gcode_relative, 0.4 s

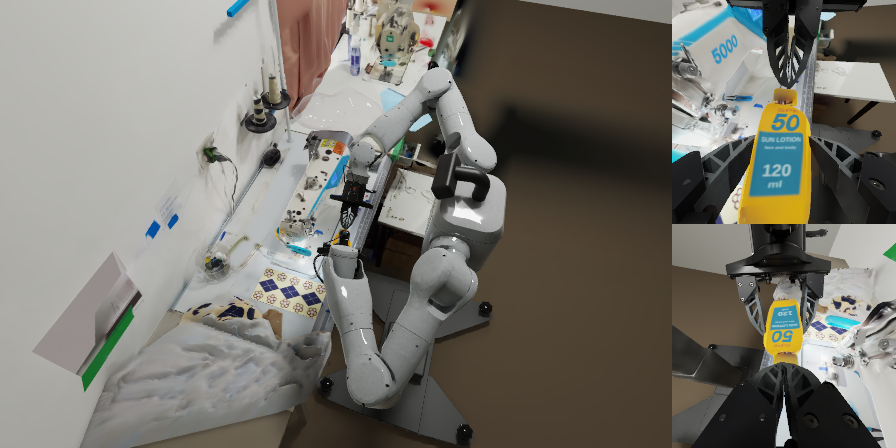R 321 -52 159, -1 71 -71, 99 11 10, 0. L 313 28 136, 22 -64 -74, -97 -21 -11, 59. Camera 98 695 1250, 19 -55 -81, -94 -33 0

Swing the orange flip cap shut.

T1 G91 G1 X0.7 Y0.1 Z-6.9
T2 G91 G1 X0.0 Y0.0 Z0.0 A0.0 B0.0 C0.0 S18.8
